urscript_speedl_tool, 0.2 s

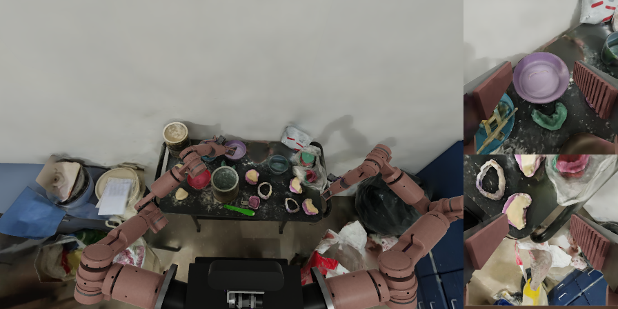R 394 1168 476, -14 98 16, 74 -1 68, 66. L -31 1152 710, 47 70 54, 76 0 -65, 65. Camera 1317, -2 87 49, 100 2 0

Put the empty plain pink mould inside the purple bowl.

halt
